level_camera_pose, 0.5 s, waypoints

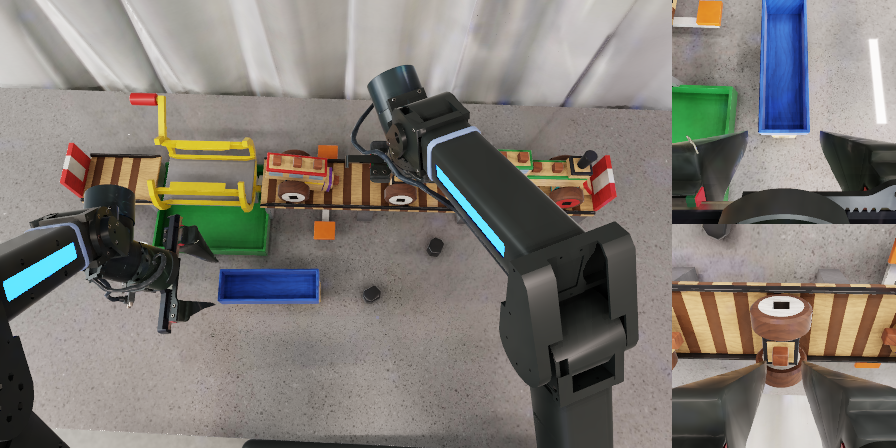R 96 705 335, 3 96 26, -100 2 2, 28. L -202 750 168, 52 86 0, 0 0 -100, 66. Camera 845, -1 94 33, 100 1 0
R524676334503596526400502502028 L450687292552586500500500400066

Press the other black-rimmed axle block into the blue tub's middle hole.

R524680335503596526400502504028 L450687292552586500500500400067
